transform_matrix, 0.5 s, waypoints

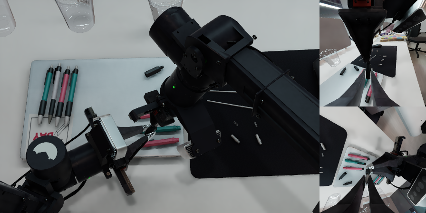R 319 20 141, -7 40 -92, -49 78 38, 9. L 310 41 106, 47 -88 -7, -88 -46 -14, 12. Camera -3 4 849, 44 1 -90, -1 -100 -2
right matrix: -0.867 -0.493 -0.072 0.319 -0.479 0.784 0.396 0.020 -0.139 0.378 -0.915 0.141; gripper: 0.009
left matrix: -0.086 -0.877 0.472 0.310 -0.130 -0.460 -0.878 0.041 0.988 -0.137 -0.074 0.106; gripper: 0.012

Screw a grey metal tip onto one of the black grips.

right matrix: -0.990 -0.118 -0.076 0.319 -0.138 0.908 0.396 0.022 0.023 0.403 -0.915 0.138; gripper: 0.000
left gripper: 0.000
